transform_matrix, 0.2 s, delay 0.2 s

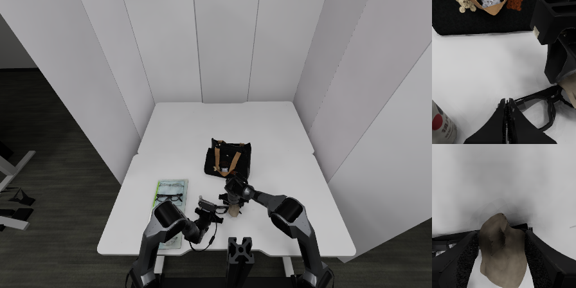R 339 -39 45, 14 -5 -99, -16 -99 2, 51. L 323 59 31, 79 -37 -50, -41 -91 3, 0. Camera -126 27 973, 69 2 -72, 1 -100 -2
right matrix: 0.978 -0.156 0.141 0.339 -0.151 -0.987 -0.047 -0.039 0.147 0.024 -0.989 0.045; gripper: 0.051
left matrix: 0.466 -0.405 0.786 0.323 -0.178 -0.914 -0.365 0.059 0.866 0.030 -0.498 0.031; gripper: 0.000

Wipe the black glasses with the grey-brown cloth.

right matrix: 0.976 -0.155 0.153 0.340 -0.152 -0.988 -0.032 -0.036 0.156 0.008 -0.988 0.044; gripper: 0.041
left matrix: 0.508 -0.404 0.761 0.315 -0.200 -0.914 -0.352 0.061 0.838 0.026 -0.545 0.018
